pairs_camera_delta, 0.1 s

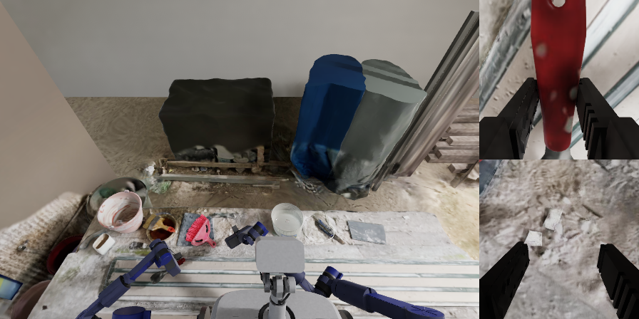R -20 419 1286, -21 22 95, 85 -43 29, 43. L -334 543 1185, 6 65 76, 57 60 -56, 22. Camera 1318, -2 -68 -74

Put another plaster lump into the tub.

R: position x=-26 y=+17 z=+5 rotation rx=+0.5 ry=-0.2 rz=+3.6 grip=+1 | L: position x=+0 y=+0 z=+0 rotation rx=-0.1 ry=+0.1 rz=+0.1 grip=-22
